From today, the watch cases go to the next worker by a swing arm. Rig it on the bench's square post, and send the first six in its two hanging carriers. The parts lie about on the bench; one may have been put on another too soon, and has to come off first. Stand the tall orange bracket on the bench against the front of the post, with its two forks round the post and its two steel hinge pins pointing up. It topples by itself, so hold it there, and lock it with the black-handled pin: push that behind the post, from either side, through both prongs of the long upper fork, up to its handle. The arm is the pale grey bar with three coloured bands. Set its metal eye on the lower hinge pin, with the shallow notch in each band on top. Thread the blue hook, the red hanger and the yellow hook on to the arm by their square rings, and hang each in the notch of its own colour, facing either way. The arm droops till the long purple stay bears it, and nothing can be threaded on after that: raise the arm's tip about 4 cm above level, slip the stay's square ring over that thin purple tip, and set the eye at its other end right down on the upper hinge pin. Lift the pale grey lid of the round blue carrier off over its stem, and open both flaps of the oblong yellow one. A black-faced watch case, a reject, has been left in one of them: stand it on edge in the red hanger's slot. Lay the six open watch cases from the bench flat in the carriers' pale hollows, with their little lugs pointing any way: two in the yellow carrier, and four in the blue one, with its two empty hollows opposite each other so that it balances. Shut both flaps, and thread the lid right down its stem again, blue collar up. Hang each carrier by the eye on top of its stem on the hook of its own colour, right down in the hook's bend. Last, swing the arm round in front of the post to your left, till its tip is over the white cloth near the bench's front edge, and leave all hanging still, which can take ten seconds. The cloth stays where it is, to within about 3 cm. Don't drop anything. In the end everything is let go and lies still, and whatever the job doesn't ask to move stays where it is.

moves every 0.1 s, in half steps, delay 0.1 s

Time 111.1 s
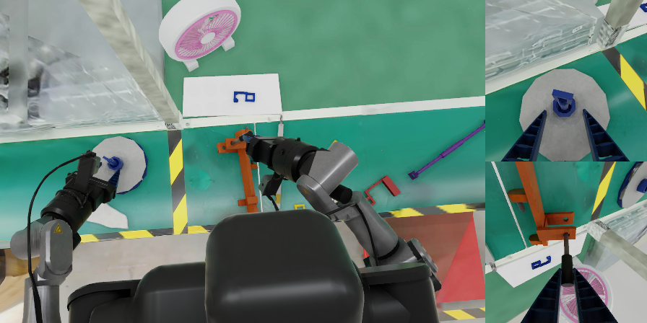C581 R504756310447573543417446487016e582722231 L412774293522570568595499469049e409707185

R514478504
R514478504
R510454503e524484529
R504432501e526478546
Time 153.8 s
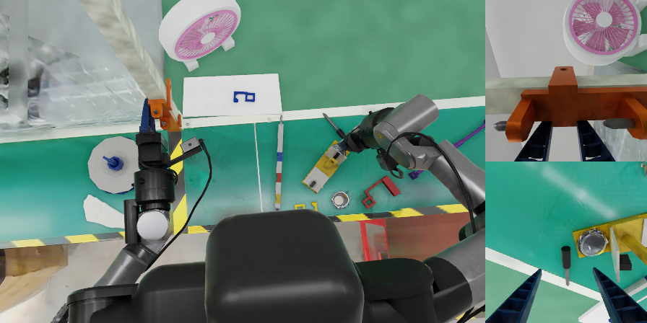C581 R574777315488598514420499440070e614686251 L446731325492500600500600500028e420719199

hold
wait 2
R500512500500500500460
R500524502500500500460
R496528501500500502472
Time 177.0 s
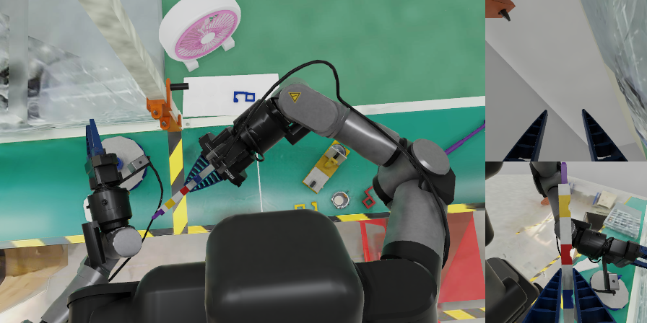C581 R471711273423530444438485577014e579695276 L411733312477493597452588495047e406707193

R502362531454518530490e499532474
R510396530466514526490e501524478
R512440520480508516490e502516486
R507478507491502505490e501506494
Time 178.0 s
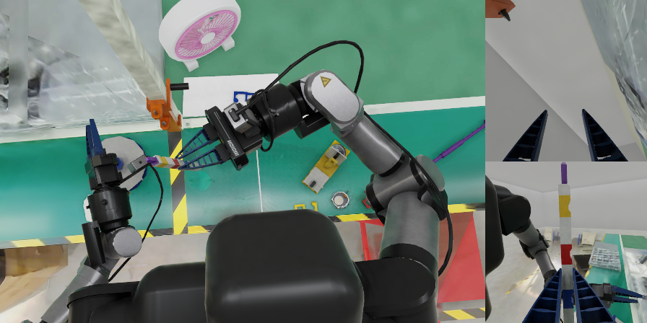C581 R471684279413495450450499587014e579701272 L411733312477493597452587495047e405707193

L512468503511506511500e496496503
L520454503516510518500e491494507
L530446502517512524500e487492508
L540438499521516527500e487490510
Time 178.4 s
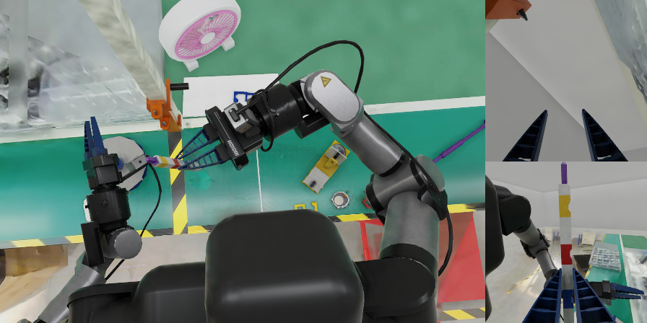C581 R471684279414495450450499587014e579701272 L415724313485480597440580507047e404706194

L551432494524520529500e484490512
L562432488526522532500e482488514
L573434481526526534500e482486514
L582440472528530534500e482486514
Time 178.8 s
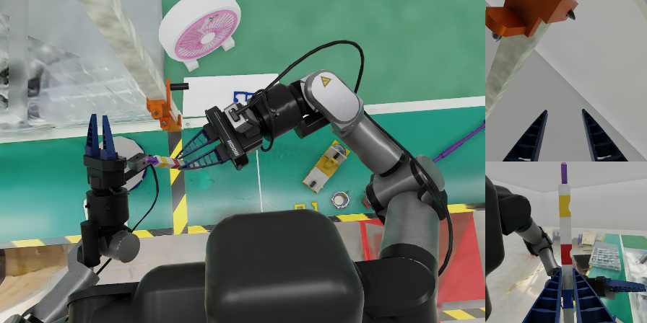C581 R471684279414495450450499587014e579701272 L426711311504463593428564528047e401704196

L587448463528530534500e482486516
L591460453528532534500e482484516
L592470445526536534500e482484514
L586482440524536531500e484484512
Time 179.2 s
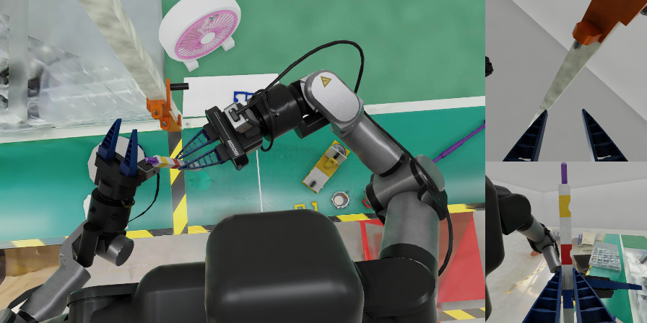C581 R471684279414495450450499587014e579701272 L445701302536450579426536556047e397701198

L581492438521534529500e484484512
L573504437519532529500e486484512
L562510437515530524500e489486511
L549514446511526522500e491488509
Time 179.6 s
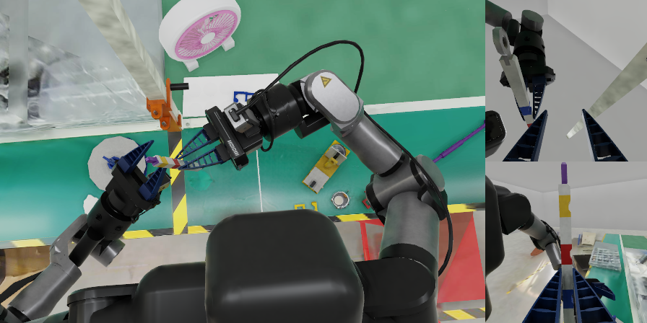C581 R471684279414495450450499587014e579701272 L461700288564450559437511577047e394698201

L538514454510522517500e491490507
L525512465508516513500e495494507
L515508480503510506500e498496504
L507502493e500498502
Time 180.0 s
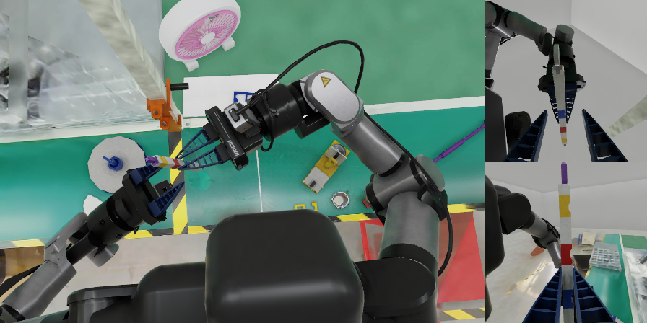C581 R471684279414495450450499587014e579701272 L468703279577455546449499586047e393696202

hold
hold
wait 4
L505496505500500500489
L511494507500500500489
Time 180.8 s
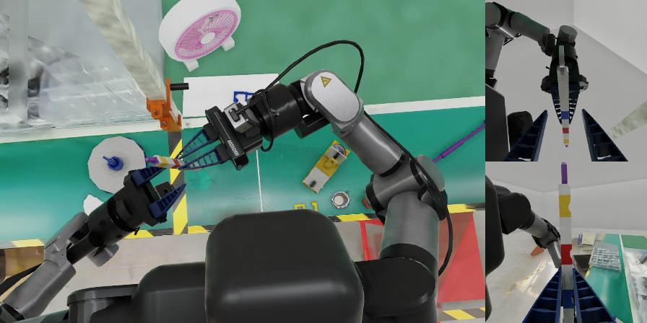C581 R471684279414495450450499587014e579701272 L469703279578455545450499586044e393696202

L513492508500500500494
L511492505
L509492505
L509492507
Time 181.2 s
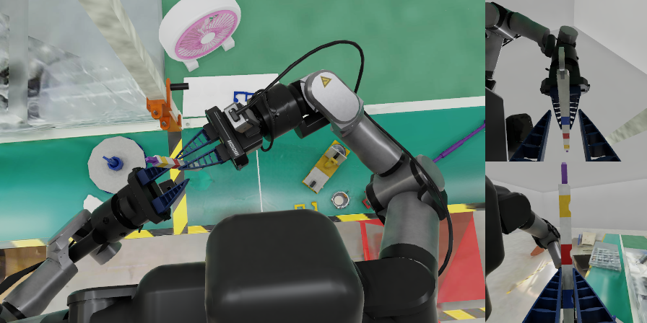C581 R471684279414495450450499587014e579701272 L472702280578456545450499586036e393696203

L509492507
L507494505
L506494503
L506494503
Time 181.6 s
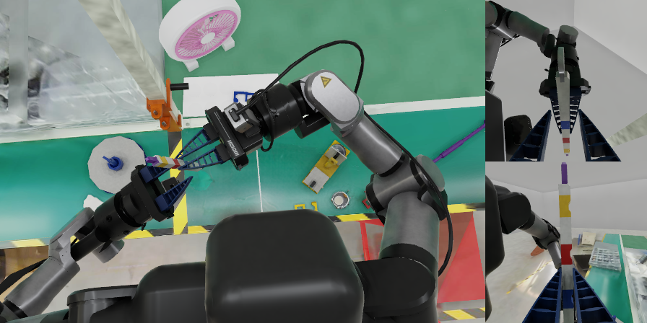C581 R471684279414495450450499587014e579701272 L473700281578456545450499586036e393696203

L505496505
L505496505
L505496505
L505496505
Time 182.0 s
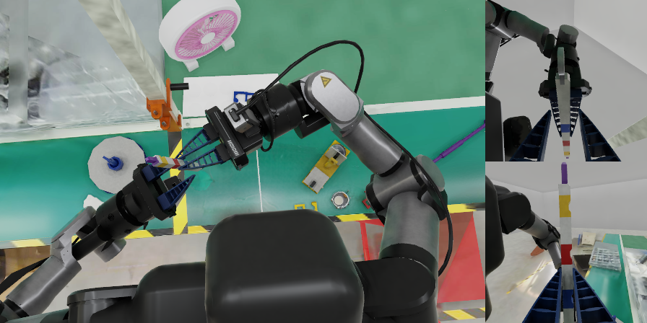C581 R471684279414495450450499587014e579701272 L475700282578456545450499586036e393697204

L506496503
L506494503
L505494505
L505496505
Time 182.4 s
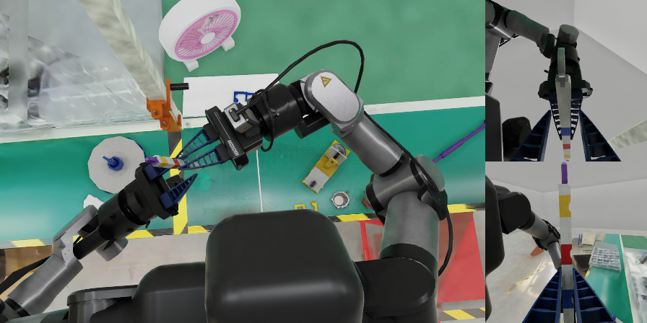C581 R471684279414495450450499587014e579701272 L476699282578456545450499586036e393697204

L505496505
L504496502
L502498500500500498463
L500498500500500498463
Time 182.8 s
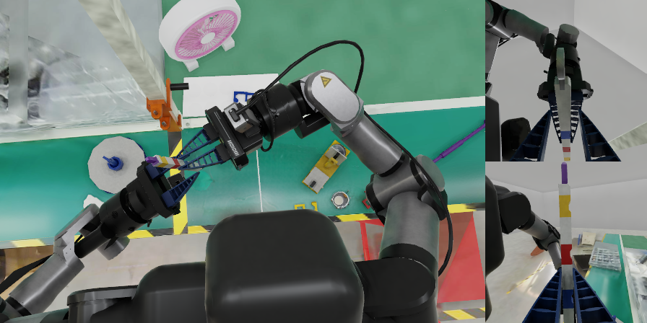C581 R471684279414495450450499587014e579701272 L477698283578456545450499586029e393697204

L500500502500500500478
L500500500500500500487
L500500500500500500487
L500500500500500500487
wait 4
R500500500500500500519
R500500500500500500519
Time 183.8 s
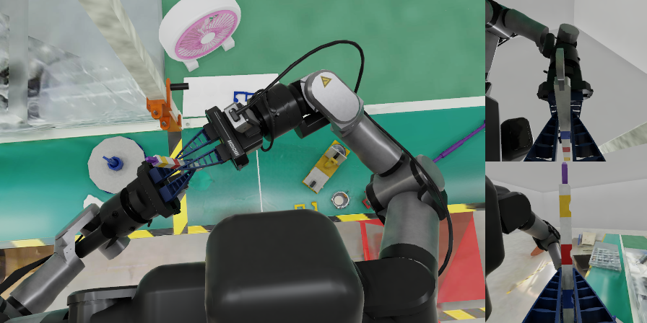C581 R471683279414495450450499587017e579701272 L477698283578455545450499586014e394698204

R500500500500500500514
hold
hold
hold
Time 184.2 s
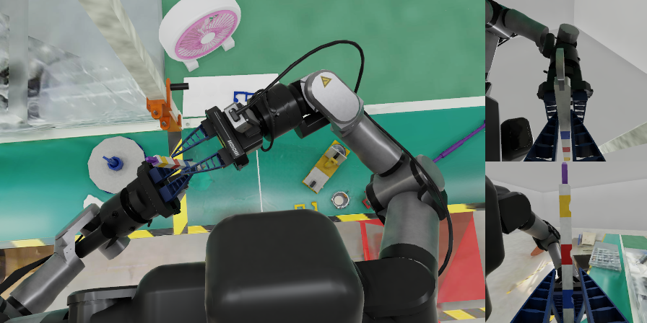C581 R471683279414495450450499587031e580701272 L477698283578455545450499586014e394698204

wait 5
R519504512e512494500
R556506533e530484500
R567508541e536480501
R539504527e522488499
R511502507
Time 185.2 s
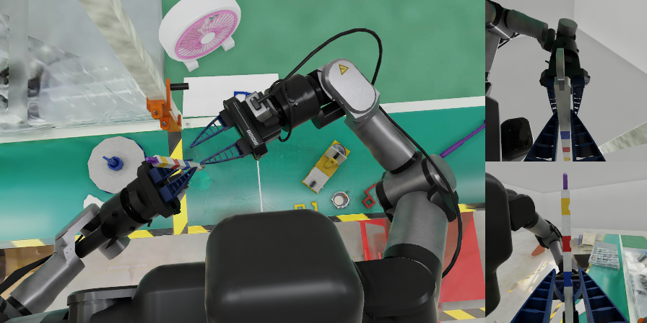C581 R480684284414494450450500587031e583699272 L477698283578455545450499586014e394698204

hold
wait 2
L500502502505498505490e502502500
L501512504518494514490e504506502
L501526508536488531490e507512509
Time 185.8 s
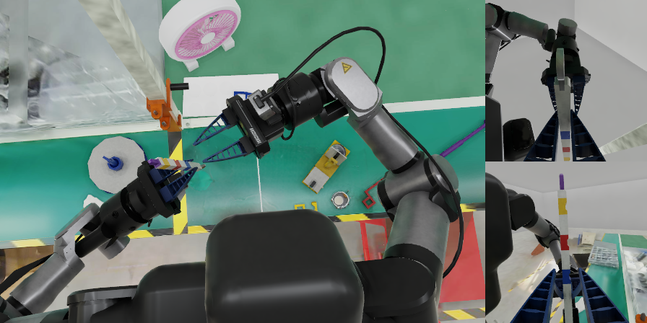C581 R481684285414495450450500587031e584699272 L477699283579456544449494586014e394698205

L502538514553484543490e510516513
L499552524566480553490e514520518
L492566533571478557490e515522522
L483574542571480561490e517522522
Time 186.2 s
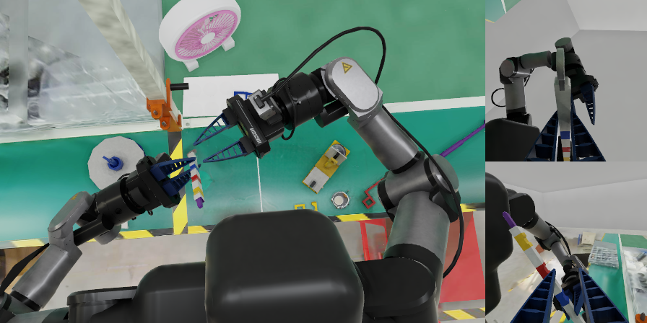C581 R481684285414495450450500587031e584698272 L478709286587468538450444566014e396701207

L476580547569482561490e517522524
L469580553567482559490e517522524
L467576550558486554490e517518522
L466564544545490544490e514516520
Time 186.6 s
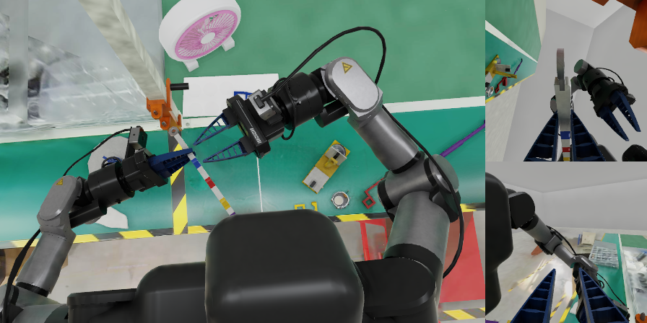C581 R481684285414495450450500587031e584698272 L473727295592490539481404521014e399706212

L471548535532492532490e510512515
L481528522520496519490e507506509
L491508509507498507490e503502504
L498498504
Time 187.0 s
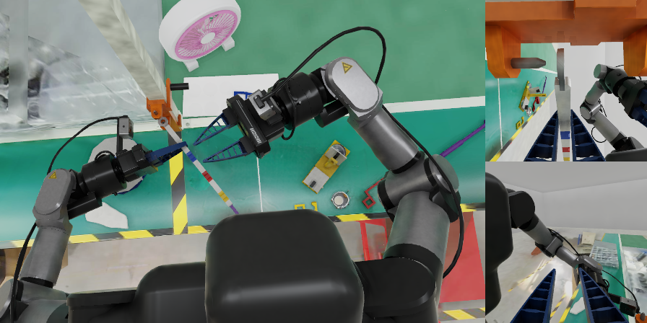C581 R481684285414495450450500587031e584698272 L468736300591501542501400501014e401708214

hold
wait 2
L498502500
L498506500
L500508500
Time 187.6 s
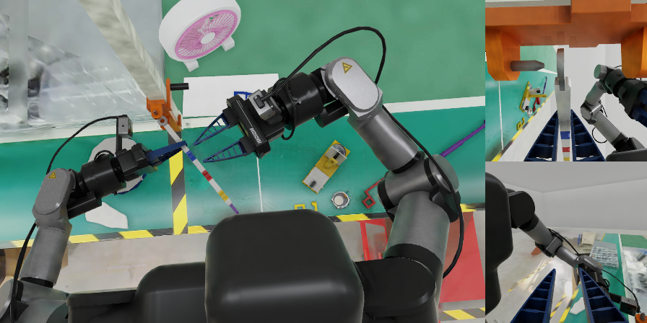C581 R481684285414495450450500587031e584698272 L468736301591501542501400500014e401708214

L500508498
L502506498
L502506498
L502506498
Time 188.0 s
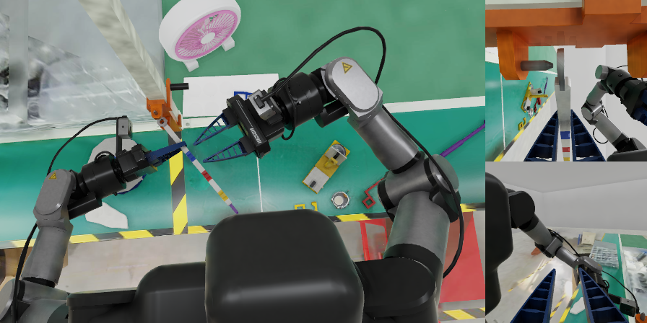C581 R481684285414495450450500587031e584698272 L467738301590501543501400501014e402708214

L502508498
L502508500
L502506500
L502506498
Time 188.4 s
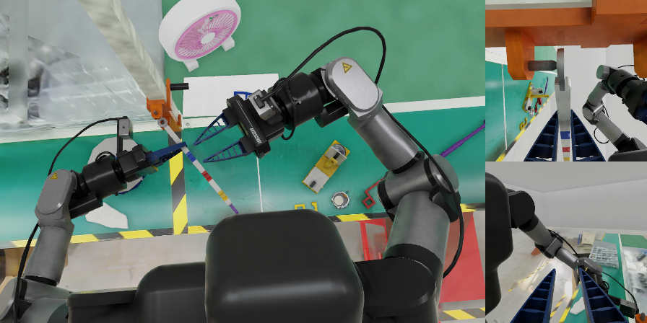C581 R481684285414495450450500587031e584698272 L467739301590501543501400501014e402709215

L502506498
L502508498
L502508498
L502506498
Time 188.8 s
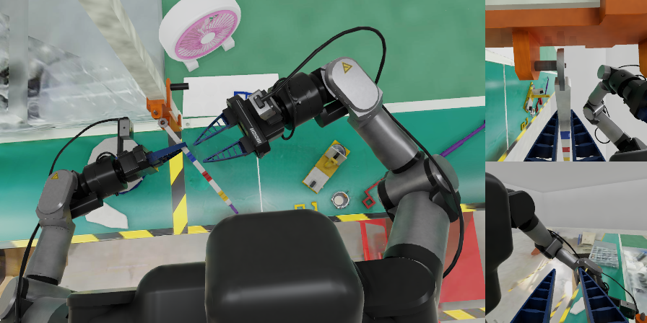C581 R481684285414495450450500587031e584698272 L467740301591501543501400500014e403709215

L502506498
L502506498
L502508498
L502508500
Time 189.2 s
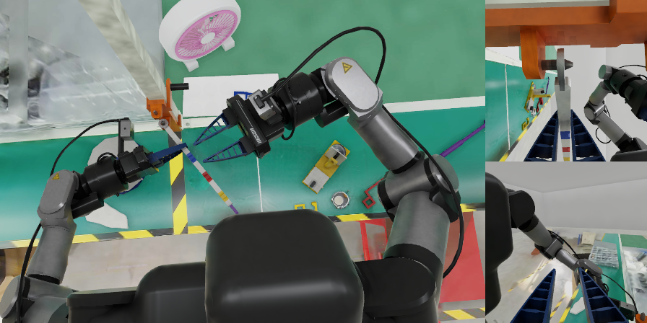C581 R481684285414495450450500587031e584698272 L467741301591501543501400500014e404710216

L502506500
L502506498
L502506498
L502508498
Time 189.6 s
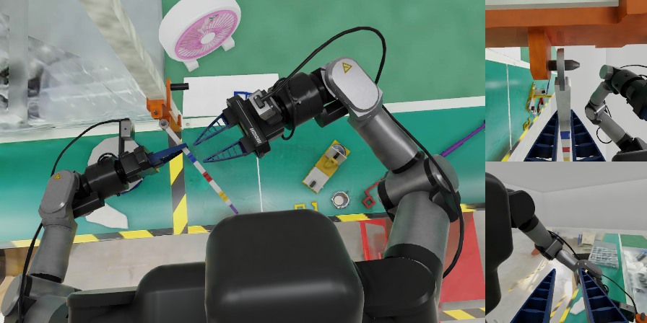C581 R481684285414495450450500587031e584698272 L467743301590501543501400500014e404710216

L502508498
L502506498
hold
hold
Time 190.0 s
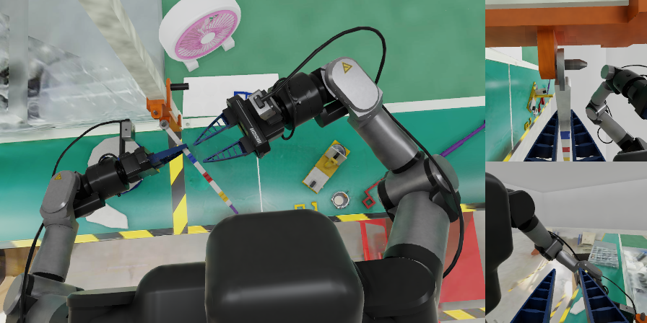C581 R481684285414495450450500587031e584698272 L467744301590501543501400501014e405711217

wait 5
R495516507507502495500e500498502
R485562526521508480500e499488510
R481612552535514466500e500478518
R492640576544516457500e499472522
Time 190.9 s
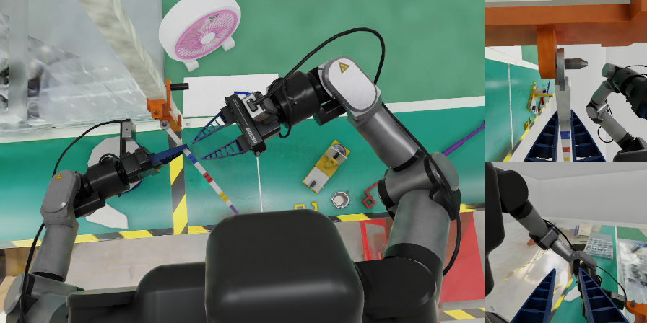C581 R479693288412509454453494588031e584697273 L468744300591501542501400500014e405711217

R509638588548514454500e497468524
R520612583544512459500e497472520
R517566559527508475500e498482512
R507526525511502491500e499492506
